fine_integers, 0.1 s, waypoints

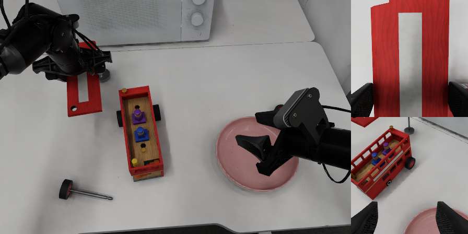R 256 -217 228, 57 60 -56, 70 -72 -6, 61. L 469 138 169, 34 4 -94, 12 -99 0, 76. Camera 0 -54 693, 53 -4 -85, -7 -100 0
25611,-21696,22802,-23032,-8968,-11866,6091,46857,13813,16902,-30697,-1846,-5407,7594

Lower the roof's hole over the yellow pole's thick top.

25668,-21628,22747,-22971,-9031,-11820,6046,44010,10450,17766,-30673,-1348,-5421,6548
